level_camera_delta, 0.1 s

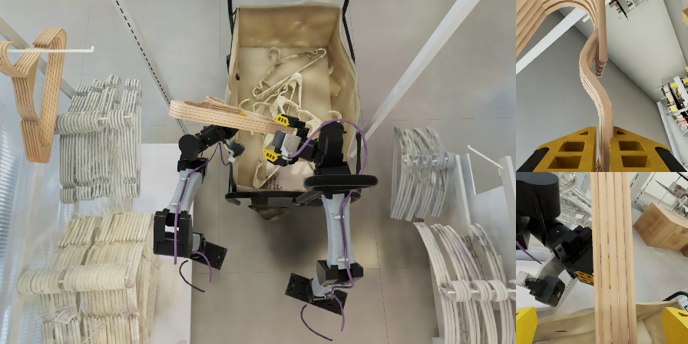R 42 908 361, -86 25 45, 30 -47 83, 79. L -42 985 451, 87 -20 46, -12 80 58, 4. Camera 1658, 0 96 27, 100 -1 0

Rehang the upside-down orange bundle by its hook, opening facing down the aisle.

R501486496506501500501 L500509498498501500496
